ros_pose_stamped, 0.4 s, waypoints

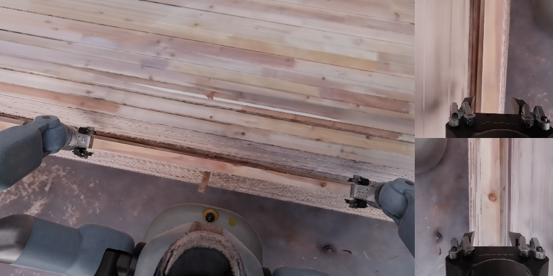R 311 -457 590, 15 1 -99, 99 0 15, 61. L 304 459 590, 15 0 -99, -99 -1 -15, 63. Camera 140 8 1628, 25 5 -97, 19 -98 0
right_pose: {position: {x: 0.3109, y: -0.4566, z: 0.5900}, orientation: {x: 0.703, y: 0.707, z: 0.055, w: 0.052}}
right_gripper: {position: 0.0615}
left_pose: {position: {x: 0.3037, y: 0.4594, z: 0.5896}, orientation: {x: -0.709, y: 0.701, z: -0.056, w: 0.053}}
left_gripper: {position: 0.0634}

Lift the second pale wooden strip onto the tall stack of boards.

right_pose: {position: {x: 0.3141, y: -0.4590, z: 0.5543}, orientation: {x: 0.705, y: 0.708, z: 0.032, w: 0.031}}
right_gripper: {position: 0.0621}
left_pose: {position: {x: 0.3052, y: 0.4603, z: 0.5542}, orientation: {x: -0.711, y: 0.702, z: -0.033, w: 0.029}}
left_gripper: {position: 0.0645}
